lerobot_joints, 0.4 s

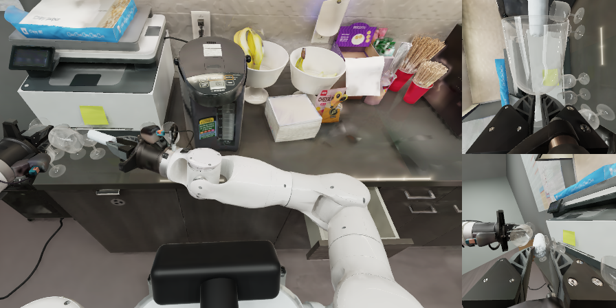R joints -24 -71 11 -103 86 5 -19, 436 262 248, 44 90 -6, 85 -43 -31, 14. L joints 7 20 -2 -116 3 -4 -12, 467 426 256, 94 -16 -31, -30 9 -95, 7. Camera -5 1 756, 61 -6 -79, -5 -100 4
{"right_j1.pos": -24.3, "right_j2.pos": -71.1, "right_j3.pos": 10.6, "right_j4.pos": -102.7, "right_j5.pos": 86.0, "right_j6.pos": 4.9, "right_j7.pos": -18.8, "right_grip.pos": 16, "left_j1.pos": 7.1, "left_j2.pos": 20.2, "left_j3.pos": -2.5, "left_j4.pos": -116.1, "left_j5.pos": 2.5, "left_j6.pos": -4.2, "left_j7.pos": -12.3, "left_grip.pos": 8}

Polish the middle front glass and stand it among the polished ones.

{"right_j1.pos": -24.3, "right_j2.pos": -71.1, "right_j3.pos": 10.6, "right_j4.pos": -102.7, "right_j5.pos": 86.0, "right_j6.pos": 4.9, "right_j7.pos": -18.8, "right_grip.pos": 0, "left_j1.pos": 6.9, "left_j2.pos": 22.3, "left_j3.pos": -2.0, "left_j4.pos": -115.3, "left_j5.pos": -3.9, "left_j6.pos": -5.4, "left_j7.pos": -12.6, "left_grip.pos": 0}
